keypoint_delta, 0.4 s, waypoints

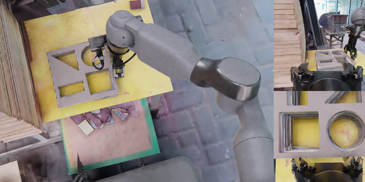R -84 1197 398, -14 99 -6, -26 2 96, 88. L -214 1016 70, -11 26 96, 99 -1 12, 88. Camera 1204, 0 97 25, 100 0 0

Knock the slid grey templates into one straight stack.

R484498494499500500498500499
